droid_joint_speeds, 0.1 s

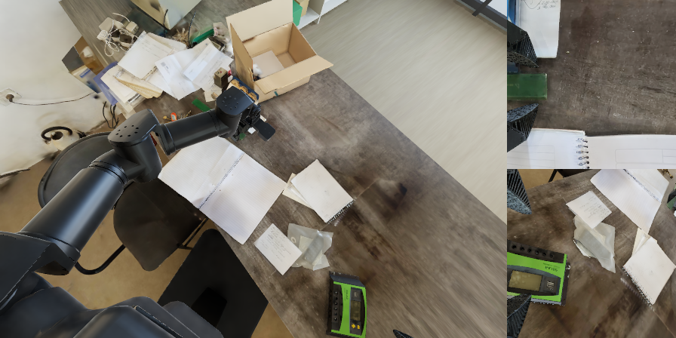R joints 52 -42 -58 -130 -26 56 76, 219 -409 172, 28 58 -76, 56 -74 -36, 89. L joints -65 24 -75 -51 -26 20 -76, 577 259 13, 2 14 -99, -99 14 0, 46. Camera 251 -11 813, 26 17 -95, 53 -85 0

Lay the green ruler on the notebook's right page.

[0.00, 0.00, 0.00, 0.00, 0.00, 0.00, 0.00, 0.07, 0.00, -0.03, 0.01, 0.05, 0.01, 0.04, 0.02, 0.61]
